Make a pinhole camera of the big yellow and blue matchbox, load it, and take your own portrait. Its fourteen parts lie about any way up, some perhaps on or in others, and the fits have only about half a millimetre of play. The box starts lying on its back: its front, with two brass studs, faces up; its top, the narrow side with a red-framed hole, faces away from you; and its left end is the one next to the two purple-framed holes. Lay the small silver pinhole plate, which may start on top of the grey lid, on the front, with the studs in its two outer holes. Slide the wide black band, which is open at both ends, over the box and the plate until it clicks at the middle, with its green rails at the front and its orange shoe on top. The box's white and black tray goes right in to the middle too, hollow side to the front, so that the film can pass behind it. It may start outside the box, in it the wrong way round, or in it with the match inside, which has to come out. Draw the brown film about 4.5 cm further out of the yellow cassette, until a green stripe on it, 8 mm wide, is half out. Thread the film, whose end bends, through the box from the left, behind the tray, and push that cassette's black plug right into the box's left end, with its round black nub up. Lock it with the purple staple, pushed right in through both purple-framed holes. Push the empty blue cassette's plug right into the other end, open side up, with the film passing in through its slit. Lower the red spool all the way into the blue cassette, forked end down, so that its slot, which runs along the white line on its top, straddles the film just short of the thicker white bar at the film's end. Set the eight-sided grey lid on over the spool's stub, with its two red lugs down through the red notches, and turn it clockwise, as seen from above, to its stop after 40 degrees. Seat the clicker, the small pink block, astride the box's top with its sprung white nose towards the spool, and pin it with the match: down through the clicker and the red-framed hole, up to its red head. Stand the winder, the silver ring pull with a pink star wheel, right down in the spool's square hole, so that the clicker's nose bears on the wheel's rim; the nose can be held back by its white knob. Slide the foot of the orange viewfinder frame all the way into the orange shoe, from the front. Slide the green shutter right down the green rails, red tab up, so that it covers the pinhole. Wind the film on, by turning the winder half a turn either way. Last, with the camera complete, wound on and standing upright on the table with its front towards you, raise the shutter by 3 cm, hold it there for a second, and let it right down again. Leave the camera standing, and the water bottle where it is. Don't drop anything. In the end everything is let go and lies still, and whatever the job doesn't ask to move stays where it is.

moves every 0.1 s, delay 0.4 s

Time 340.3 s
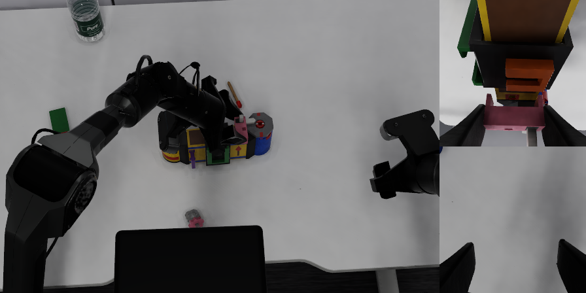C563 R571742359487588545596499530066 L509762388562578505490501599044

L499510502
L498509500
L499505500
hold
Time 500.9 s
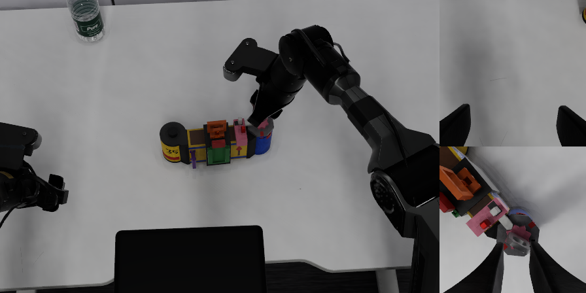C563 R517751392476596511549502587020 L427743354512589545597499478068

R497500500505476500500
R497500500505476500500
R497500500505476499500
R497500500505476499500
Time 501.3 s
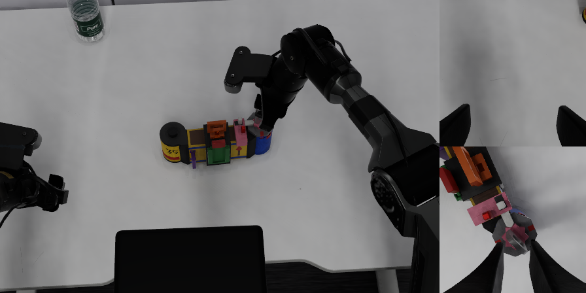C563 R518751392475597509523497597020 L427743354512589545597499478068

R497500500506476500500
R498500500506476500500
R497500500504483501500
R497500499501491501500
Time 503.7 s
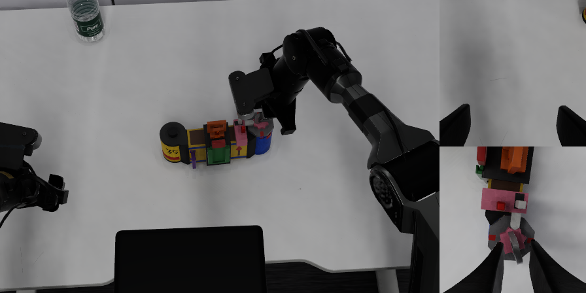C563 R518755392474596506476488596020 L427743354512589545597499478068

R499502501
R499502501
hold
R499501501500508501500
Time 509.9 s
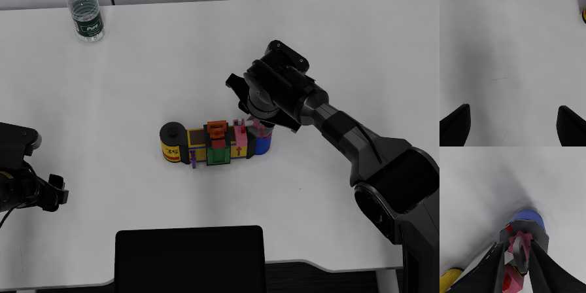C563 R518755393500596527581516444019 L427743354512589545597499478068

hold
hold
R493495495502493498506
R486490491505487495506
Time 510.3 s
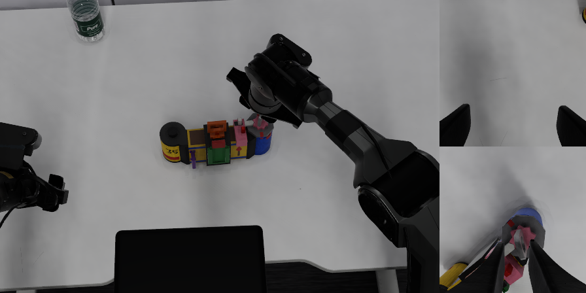C563 R518751393500596528581517443019 L427743354512589545597499478068

R482492488507482493506
R482496487507480492500
R483502487507480491506
R482505488508480492505
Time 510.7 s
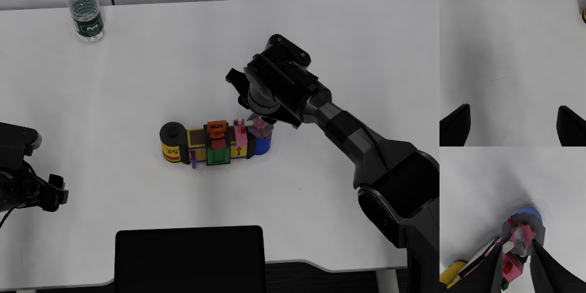C563 R517750392499596529583517446023 L427743354512589545597499478068

R481505490508480492506
R480505490508480492500
R480506490508480493500
R482507491508481494500
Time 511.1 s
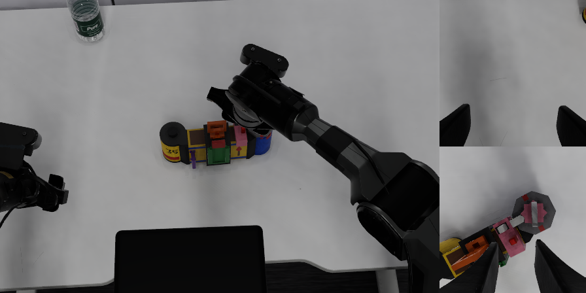C563 R510749385501593536594511468031 L427743354512589545597499478068

R486506494507485495500
R489507496505488496500
R491507497504491497500
R492508498503492498500
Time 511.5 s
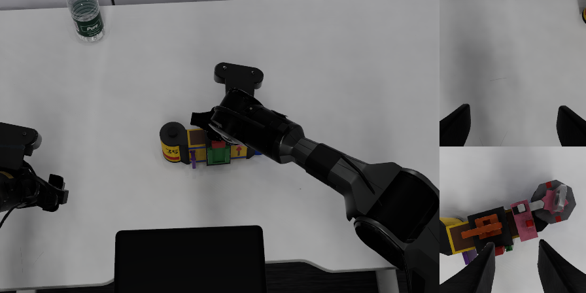C563 R504751381500590543599505490034 L427743354512589545597499478068

R493508498503493498500
R493509498503493498500
R493509498503493498500
R493509498503493498500
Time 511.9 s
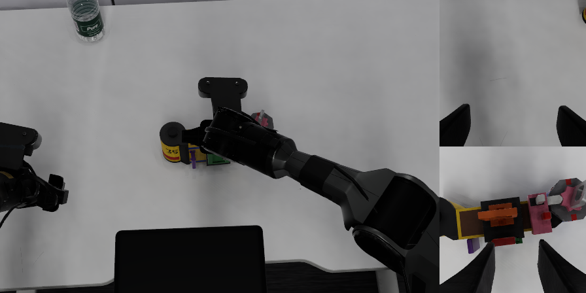C563 R501752379498589546600502499034 L427743354512589545597499478068

R495507499502495499500
R497506500501497499500
R498505501
R499505501
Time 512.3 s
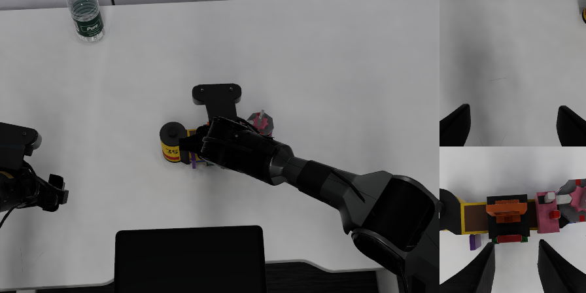C563 R500753378497587549600500506034 L427743354512589545597499478068

R499505501
R499505501
R499504501
R499504500
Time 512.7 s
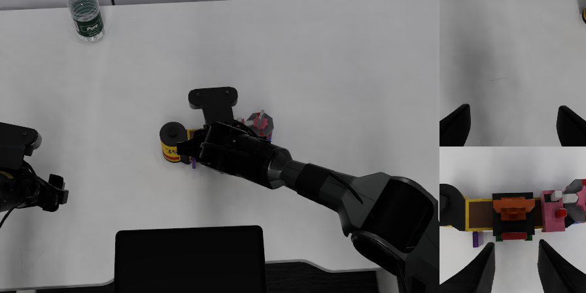C563 R499754378496587549600500508034 L427743354512589545597499478068

R499502500
hold
hold
hold
hold
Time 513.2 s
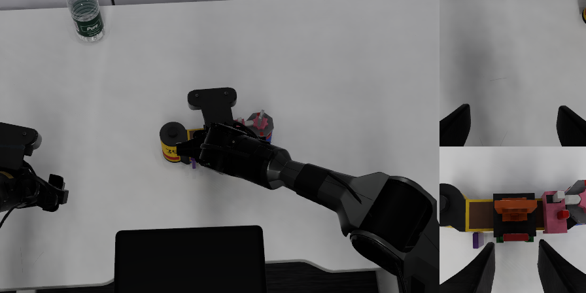C563 R499755378496587550600499509034 L427743354512589545597499478068

R500506503
R500510505
R500512506
R501511506
R502507506
R503506506
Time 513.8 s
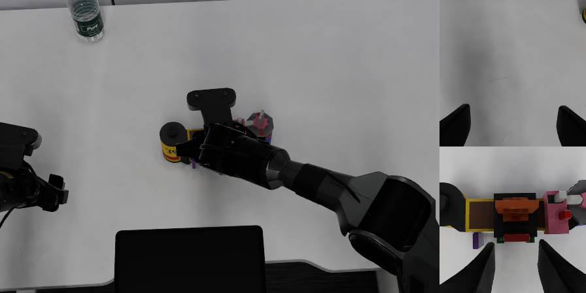C563 R498756378496587550600499510034 L427743354512589545597499478068

R503506506500501500500
R503507507
R503508507
R503506505
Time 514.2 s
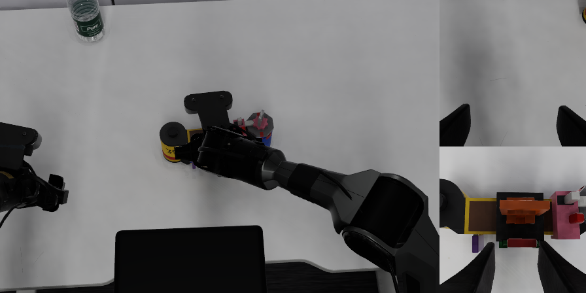C563 R497759379496587549599498512034 L427743354512589545597499478068

R504503504
R504501503
R503500503
R503500503
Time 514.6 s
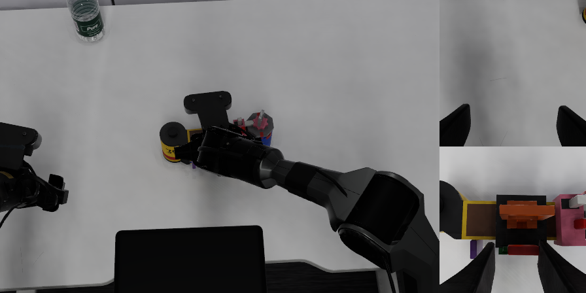C563 R497762380496587549599498512034 L427743354512589545597499478068

R503500503
R503500502
R502499501
hold
R500500500500500500478
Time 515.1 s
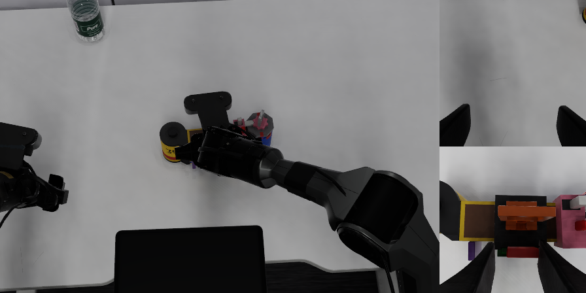C563 R498762381496587549599498512034 L427743354512589545597499478068

R500500500499500500478
R500500500500500500488
R500500500500500500489
R500500500500501500489
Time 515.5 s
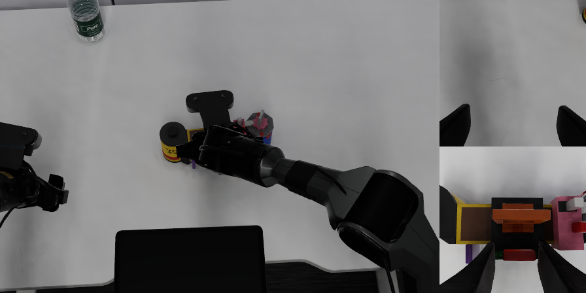C563 R498762381496587549599498511029 L427743354512589545597499478068

R500500500500500500489
R500494500
R500489500
R501484500
R500480500
R500477500
R500475500
R500480500
R500486500
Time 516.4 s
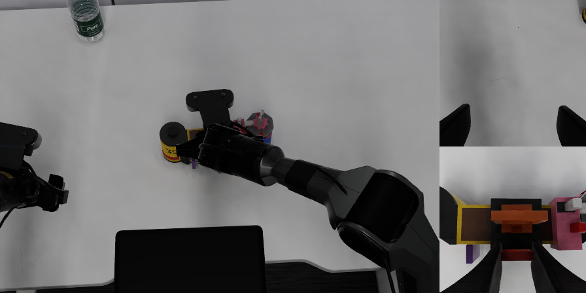C563 R498760381496587549599498511023 L427743354512589545597499478068

R500490500
R500492499
R499492500
R499492500
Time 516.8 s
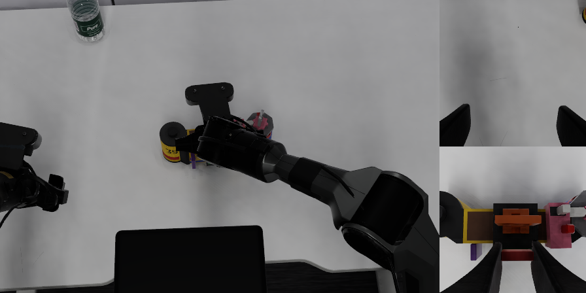C563 R498756381496587549599498511023 L427743354512589545597499478068

R499493500
R500496500
hold
hold
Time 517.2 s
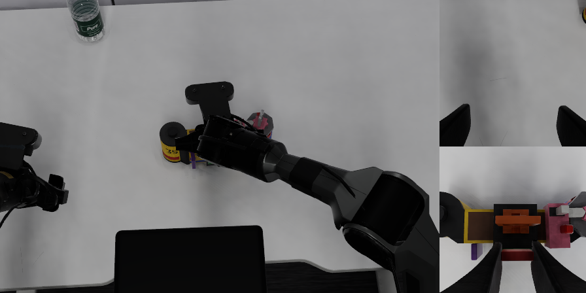C563 R498755381496587549599498511023 L427743354512589545597499478068

hold
hold
hold
hold
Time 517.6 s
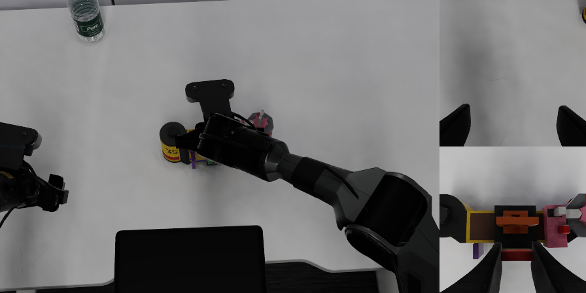C563 R498754381496587549599499511023 L427743354512589545597499478068

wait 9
R500507500
R500512500
R500512500
R499513500
R499514501
R498516501
R498515501
R499515501
R499514501
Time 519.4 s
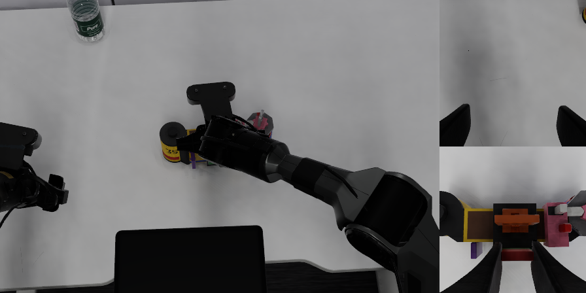C563 R498756381496587549599499511023 L427743354512589545597499478068

R499513500
R498510500
R498508500
R499507500
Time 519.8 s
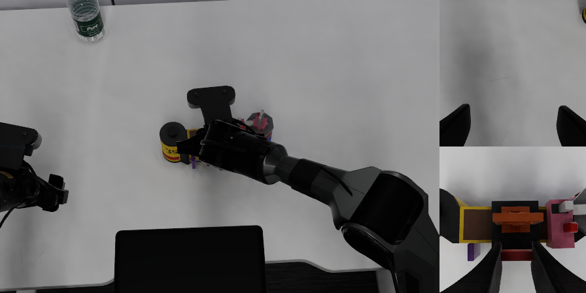C563 R498759381496587549599499510023 L427743354512589545597499478068

R499506500
R498506500
R499505500
R499503500
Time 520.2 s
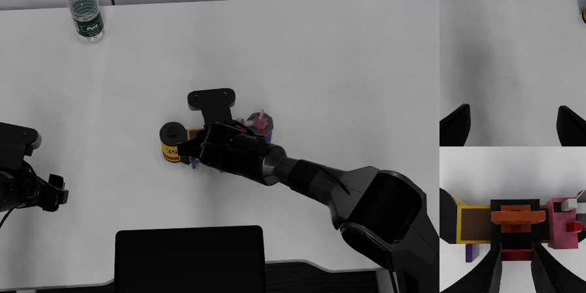C563 R499761381496587549599499510023 L427743354512589545597499478068

hold
hold
R499500500499500500515
R499501500499500500515
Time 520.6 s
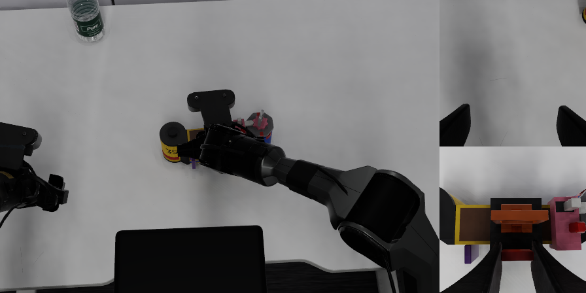C563 R498762381496587549599499510023 L427743354512589545597499478068

R499500500500500500511
R499498500
R499498500
R499498500
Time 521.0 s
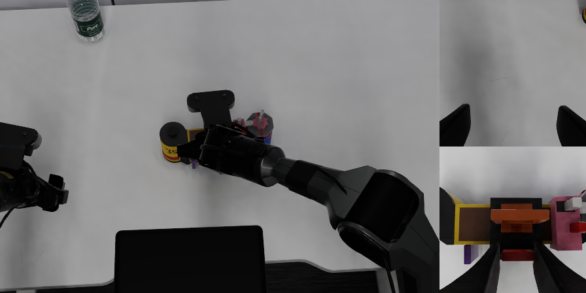C563 R498762381496587549599498510031 L427743354512589545597499478068

R499498500
R500488496
R500479491
R501471487
R502468485
R501478488
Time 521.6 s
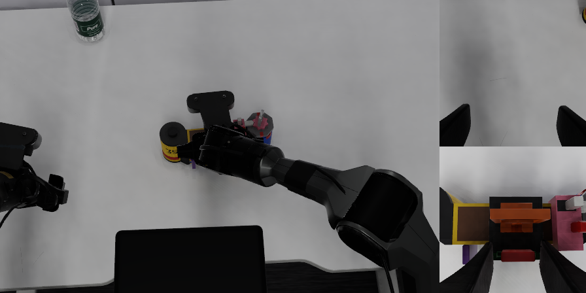C563 R498763381496587549599498510037 L427743354512589545597499478068

R501489492
R501496495
R501499496
R501498497
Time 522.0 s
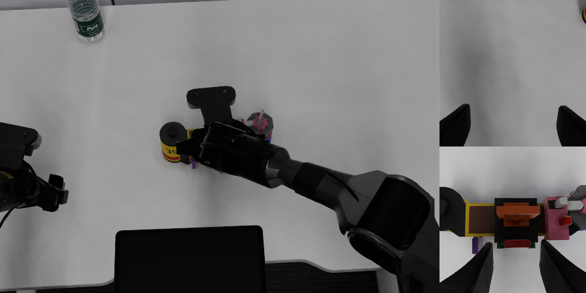C563 R498753378495586551599499510037 L427743354512589545597499478068

R501498497
R501498497
R501498498
hold
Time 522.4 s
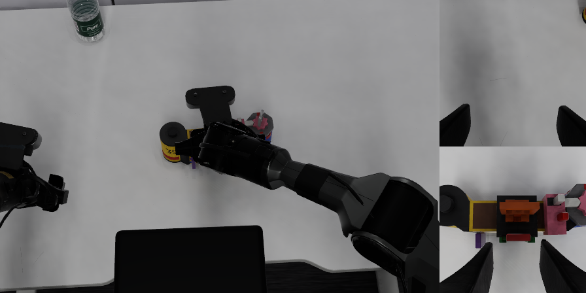C563 R498753378496586550599499510037 L427743354512589545597499478068

hold
hold
hold
R514499496500499500505
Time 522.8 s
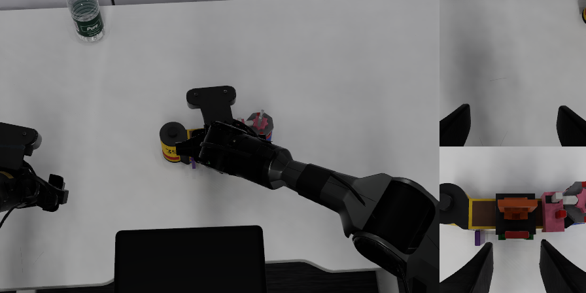C563 R499752377496587550599499510037 L427743354512589545597499478068

R529498492499498500505
R537498489499497500500
R540498491500497500506
R540498492500496501506
R538498492500496501500
R539497492500496501505
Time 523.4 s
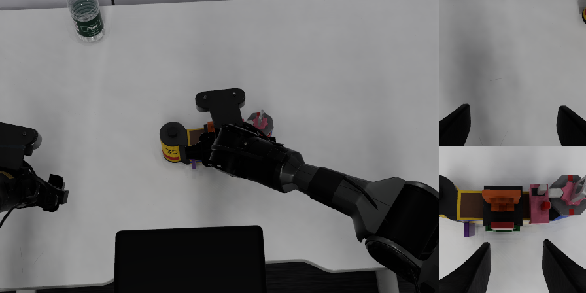C563 R506751374496587548599498512041 L427743354512589545597499478068

R539497491500496501505
R538497491500496501500
R538497491500496501506
R539497491500496500506
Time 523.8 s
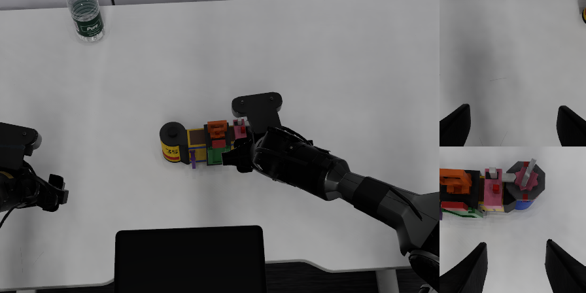C563 R520749371494588548599498516048 L427743354512589545597499478068

R538498491500497500500
R538498491501497500505
R539497491501496501505
R538497491501496501500
